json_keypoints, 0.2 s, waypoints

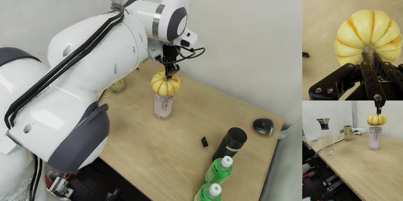R 637 -96 271, 1 0 -100, 60 80 0, 14. Camera 102 -364 779, 55 37 -75, 56 -83 0
{"arm": {"points": [636.0, -96.2, 390.8, 626.9, -110.1, 270.8, 647.5, -82.7, 270.9]}}

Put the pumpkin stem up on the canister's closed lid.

{"arm": {"points": [635.8, -95.7, 389.6, 631.0, -103.7, 269.5, 643.0, -87.7, 269.6]}}
